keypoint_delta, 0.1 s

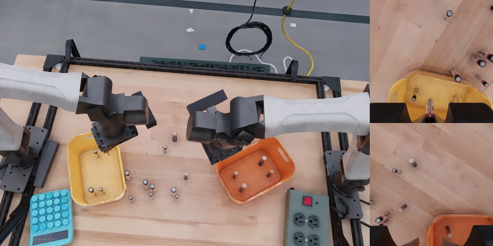R 104 821 308, -17 94 30, 88 1 47, 34. L -194 837 335, 4 100 3, 45 1 -89, 11. Camera 967, 2 90 44, 100 -2 0

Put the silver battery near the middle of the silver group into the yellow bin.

R469510494508502502501500497 L470496507498500508511501490
